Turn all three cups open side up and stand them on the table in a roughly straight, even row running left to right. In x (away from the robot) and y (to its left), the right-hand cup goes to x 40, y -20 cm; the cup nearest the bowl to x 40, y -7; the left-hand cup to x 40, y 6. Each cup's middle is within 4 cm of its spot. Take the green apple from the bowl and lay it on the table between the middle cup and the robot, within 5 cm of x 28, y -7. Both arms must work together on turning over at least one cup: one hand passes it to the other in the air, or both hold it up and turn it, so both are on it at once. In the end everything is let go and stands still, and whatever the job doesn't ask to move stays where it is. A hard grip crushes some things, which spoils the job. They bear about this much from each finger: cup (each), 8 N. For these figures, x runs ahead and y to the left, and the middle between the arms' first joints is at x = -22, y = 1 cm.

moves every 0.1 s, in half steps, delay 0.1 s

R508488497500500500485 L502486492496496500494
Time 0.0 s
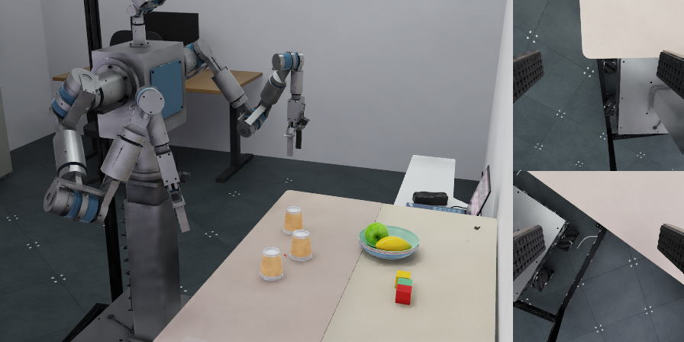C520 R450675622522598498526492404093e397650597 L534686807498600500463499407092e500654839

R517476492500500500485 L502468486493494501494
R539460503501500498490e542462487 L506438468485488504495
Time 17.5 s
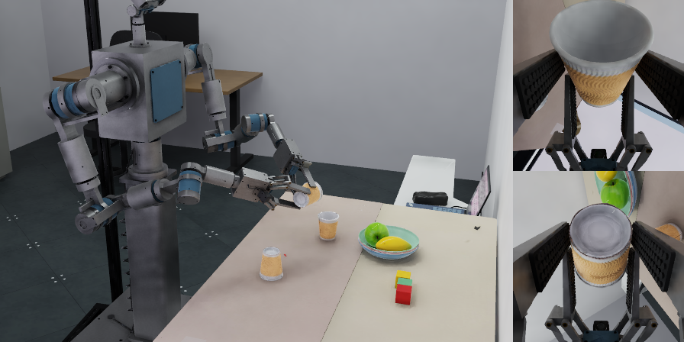C520 R534675674589536529457587525055e388679667 L537675679530540414544414475063e474672819

R498500499500500500523
R485494495500500500515 L508504506503500499500
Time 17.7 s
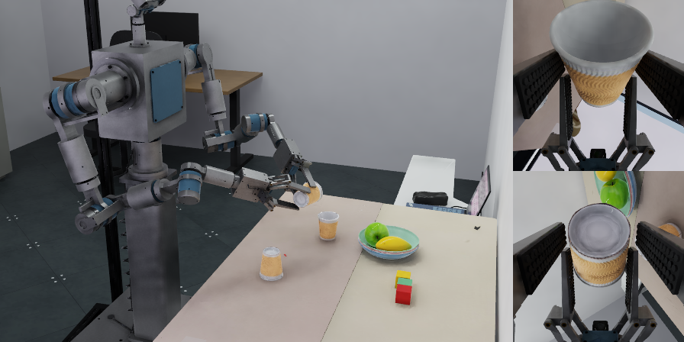C520 R534675674589536529457587525069e388679667 L537675679530540413544413475063e474672819

R471488491 L516508512504502497500
R464486487497498501500 L523518498512508484500e544478514
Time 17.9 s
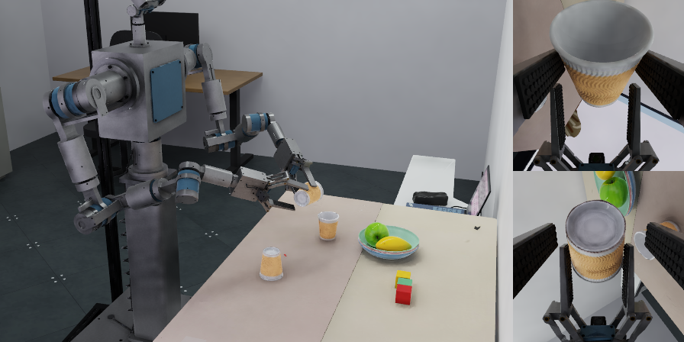C520 R532674674589536530457587525076e387680667 L538675680530540414543413475063e476671819

R458486485495494502500 L527530484523512471500e557466500
R458488482481478508500 L523534484531518457500
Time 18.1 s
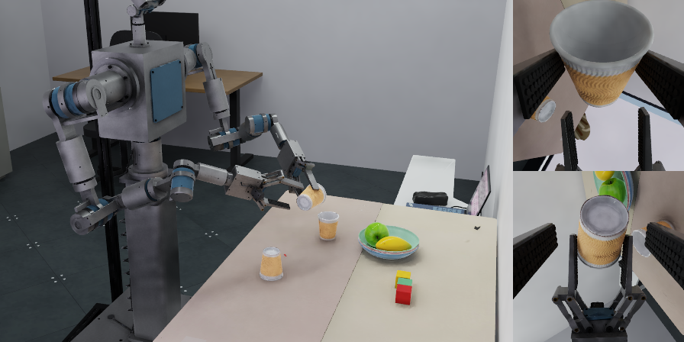C520 R528673673588537530456587523076e386680664 L541678679530543415535412468063e481669820

R457494480467464513500 L518536484538524447500
R462500469456454514500 L514542489541524446500
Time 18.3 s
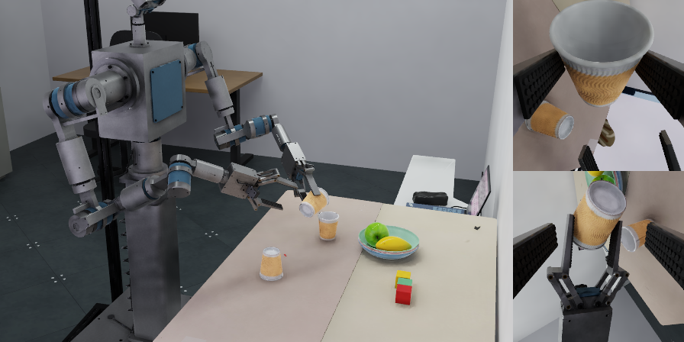C520 R523672672582544536450586510076e389679656 L542682677532548418515412454063e486665819

R466506464450446516500 L512542494540524448500e515480472
R470512461449444520500 L508544497540524448500e499492469
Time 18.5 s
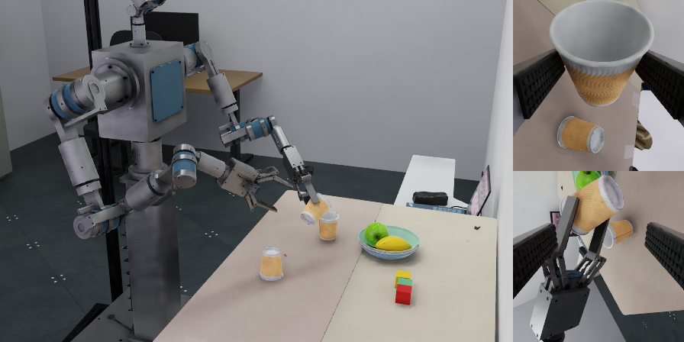C520 R519673668572555542446583485076e398675643 L544686676535554423492420440063e490661817

R474518461447446519500 L504544497537522449500
R480518458448446517500 L503544499538524447500
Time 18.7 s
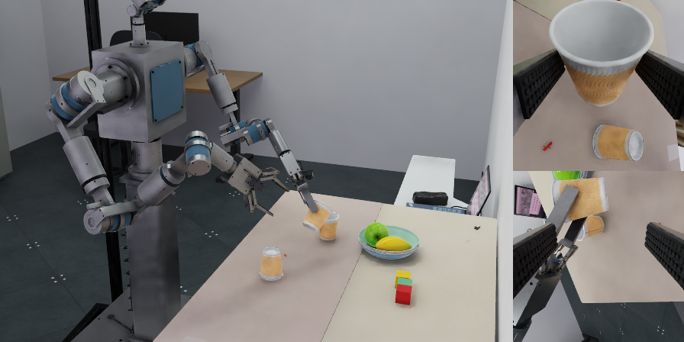C520 R515675664558569544446573457076e409668631 L545692676540558428472433431063e491660814

R481524460449446520500 L504544500541524446500e482504472
R483524461449444520500 L504544502541524446500e466516469
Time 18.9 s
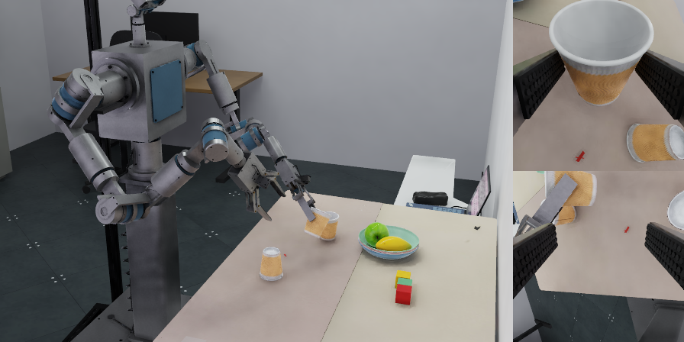C520 R513678661543581540454558433076e419659625 L545697676545559433452453426063e491659811

R485526462449444518500 L498544499537522449500
R485528462449446518500 L500544500530518459500
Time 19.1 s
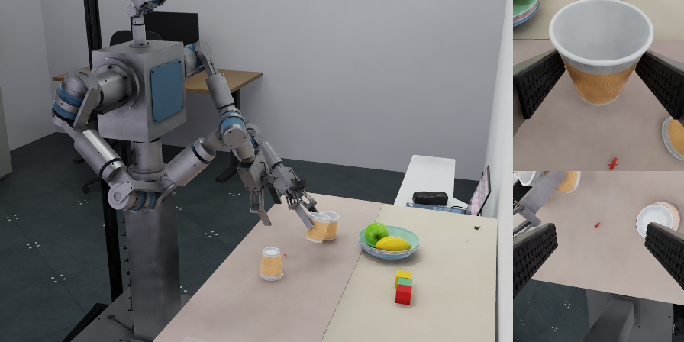C520 R511682656529591531467539414076e427650621 L545701675552559438438475425063e488660808

R486530465449446520500 L500544500523514469500
R492536474459458516500e541476535 L500538500512508484500e454528489
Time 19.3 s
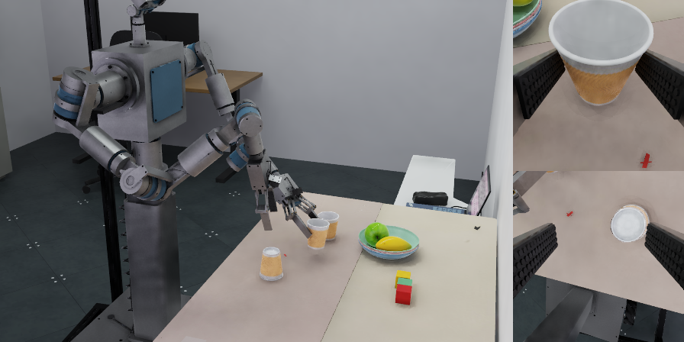C520 R509685652517597517485520403076e434644622 L546707676556558441432493427063e487661807

R497540483469468510500e523500540 L500530500504504495500e444536491
R496540494484484506500 L496526500
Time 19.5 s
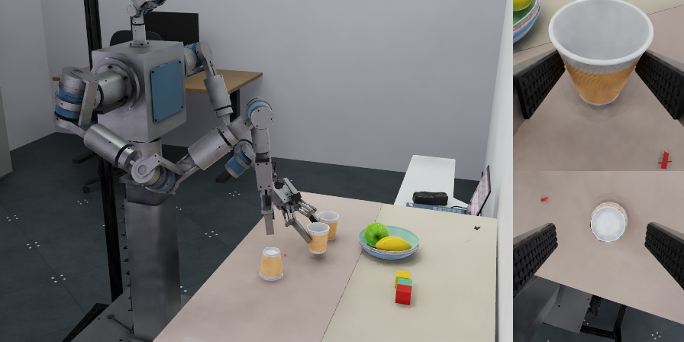C520 R508690649509600502502502400076e438641626 L545711676558558442429500430063e482664806

R500534500 L497518501
R502520501 L500512500e468516494
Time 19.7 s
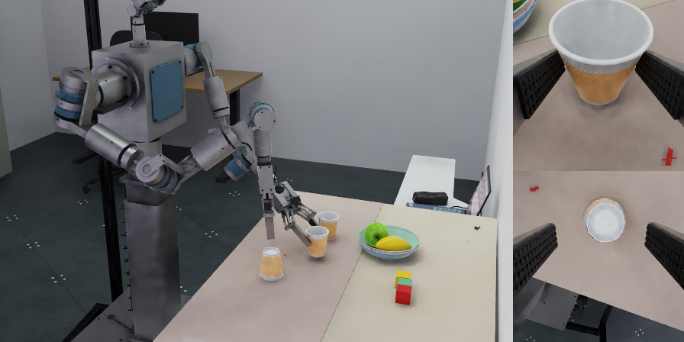C520 R508693650509600501504501400076e438642627 L545713676558558442429500430063e479665805

R500506500e500512520 L502508501e462518491
Re500510520 L497506501
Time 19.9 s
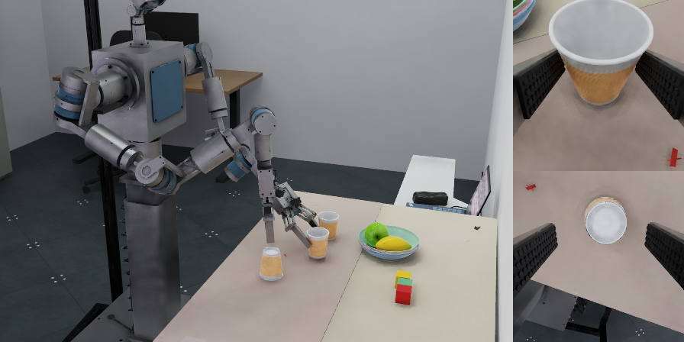C520 R508695649508600501504500400076e438644628 L546714676558558442429500430063e477667805

hold
hold
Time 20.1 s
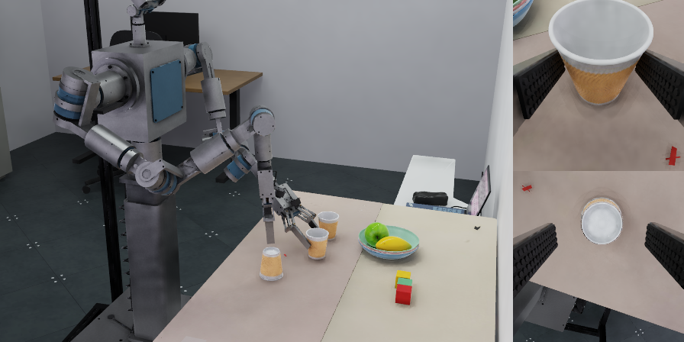C520 R508695648508600500503500400076e437644629 L545714676558558442429500429063e475667805

hold
hold
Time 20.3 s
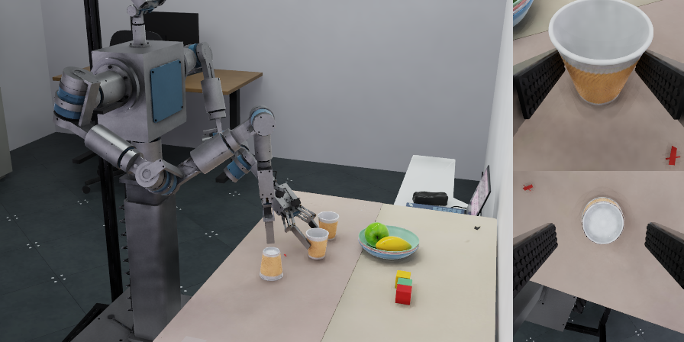C520 R508695649508600501503500400076e437644629 L545714676558558442429500429063e475667805

hold
R503512499 L500500500500500500524
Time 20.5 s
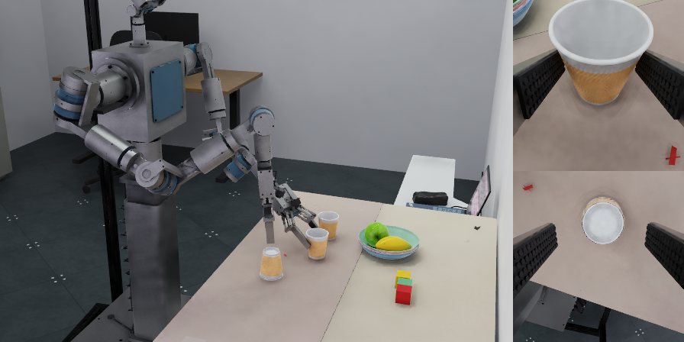C520 R508695649508600501503500400076e437644629 L545714676558558442429500430063e475667805

R504524497 L497498501500500500524
R502544496 L489490508500500500516
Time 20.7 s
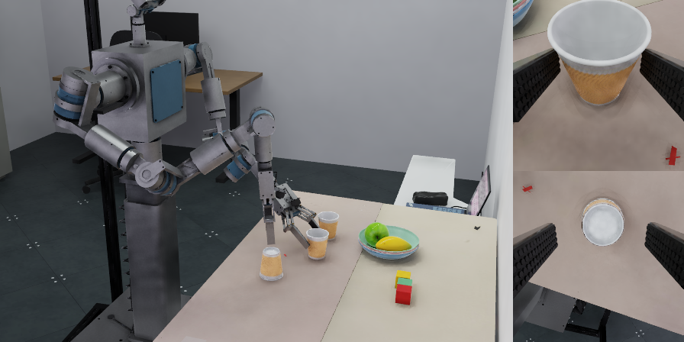C520 R508697649508600501503501400076e437645630 L545714676558558442429500430076e475667805

R504560497 L483484516e473518510
R503548499e487528523 L482480520e468520511
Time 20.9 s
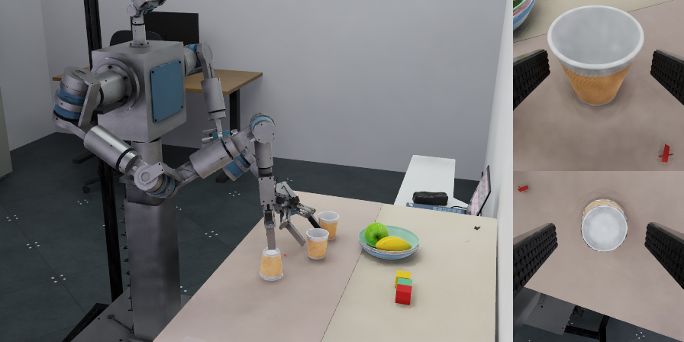C520 R509704649509600501504501400076e435648631 L543712678558557442429500430085e473669806

R502532501e491522524 L481476522
R501522503 L484468515
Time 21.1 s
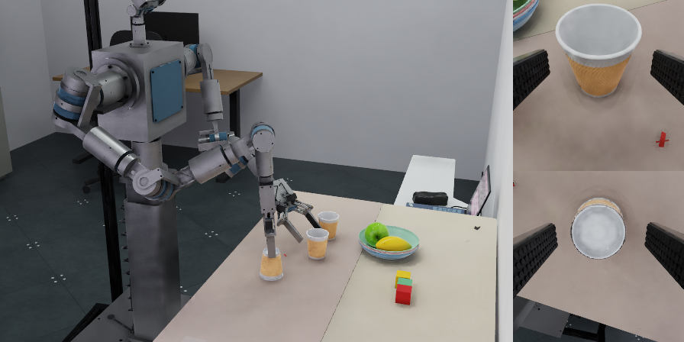C520 R509707648508600500503500400076e434650632 L542710679558557442429500430085e471670807

R502516501 L491464509
R500512500 L496460505
